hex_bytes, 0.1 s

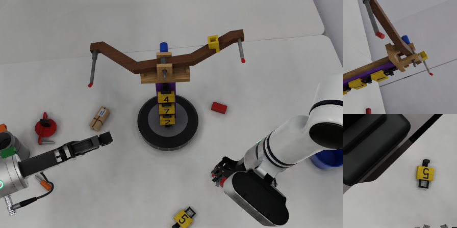R 114 663 186, -26 97 1, -77 -21 60, 41. L -120 530 226, 89 12 44, 26 -92 -28, 22. Camera 799, 0 89 46, 100 0 0

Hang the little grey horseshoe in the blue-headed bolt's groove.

7AD90374B7E86D871D78F800800800800800800A7F
